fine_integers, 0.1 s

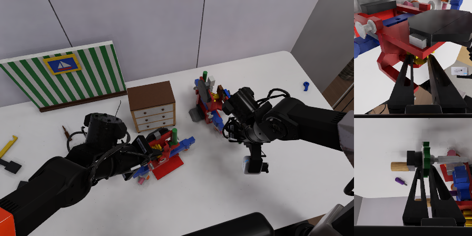R 308 -236 69, 38 -13 -92, 29 96 -2, 7. L 288 18 120, 22 -69 -69, 20 -66 73, 16. Camera 58 25 663, 51 -13 -85, -26 -97 0
30807,-23606,6896,3904,27048,-1038,664,28843,1797,12012,23070,3472,1612,1581

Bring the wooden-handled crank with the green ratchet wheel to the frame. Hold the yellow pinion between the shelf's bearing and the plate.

30809,-23595,6904,3903,27054,-1034,0,28977,1736,11435,22989,3365,1671,0
